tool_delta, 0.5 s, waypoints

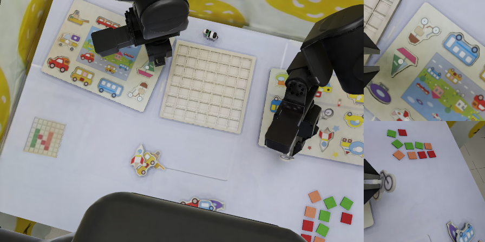R 245 703 52, 13 82 -56, -84 39 38, 6. L -61 748 281, -4 100 -2, -28 1 96, 17. Camera 821, 0 99 16, 100 0 0

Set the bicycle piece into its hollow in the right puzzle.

R443476495507484586494 L500500500500500500501
